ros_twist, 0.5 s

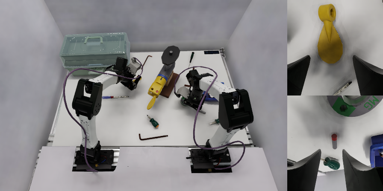R 263 -280 49, -4 -6 -100, 88 -47 0, 39. L 449 123 41, 45 -42 -79, -69 -73 -1, 81. Camera -167 25 946, 50 2 -87, -1 -100 -2

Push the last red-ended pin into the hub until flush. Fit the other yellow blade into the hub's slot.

right_twist: {linear: {x: 0.000, y: 0.001, z: -0.027}, angular: {x: 0.00, y: -0.01, z: 0.01}}
right_gripper: {position: 0.040}
left_twist: {linear: {x: 0.007, y: -0.005, z: -0.026}, angular: {x: 0.01, y: 0.00, z: 0.02}}
left_gripper: {position: 0.081}
